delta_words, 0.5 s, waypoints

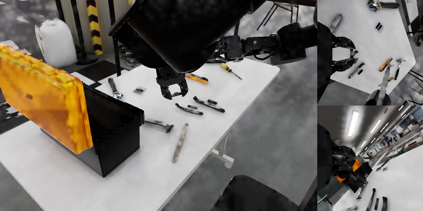R 130 330 811, -100 9 -2, 8 78 -62, 14. L 62 463 744, 22 86 46, 96 -27 4, 38. Camera 544, 0 57 82, 100 0 0

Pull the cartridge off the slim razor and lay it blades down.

R right 0 close 14 L right 30 down 46 near 43 tipnear 4 cw 27 tipleft 17 close 38
